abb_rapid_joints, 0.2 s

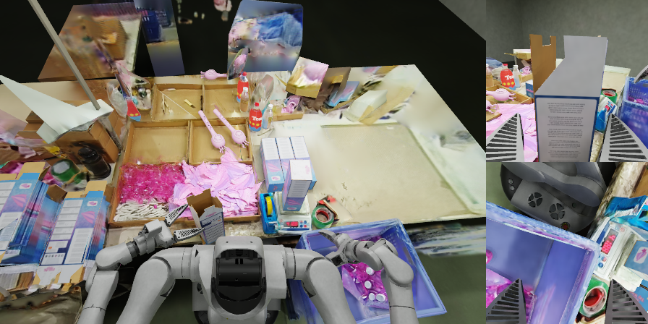R joints -160 -18 87 -151 -10 39 63, 152 -393 176, 36 11 -93, 80 48 36, 119. L joints 157 21 -57 -148 -49 -5 -57, 230 184 281, 58 -77 -25, -80 -60 3, 119. Camera -173 9 1280, 56 -2 -82, 0 -100 3
T_ROB_R: MoveAbsJ [-160.2,-18.5,87.4,-151.5,-9.9,38.5,62.7], vmax, fine, tool0;
T_ROB_R: g_MoveTo 118.5;
T_ROB_L: MoveAbsJ [157.2,21.4,-56.5,-148.3,-48.7,-5.2,-57.2], vmax, fine, tool0;
T_ROB_L: g_MoveTo 118.6;

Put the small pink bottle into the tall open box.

T_ROB_L: MoveAbsJ [156.2,25.8,-50.3,-146.3,-46.7,-10.9,-53.2], vmax, fine, tool0;
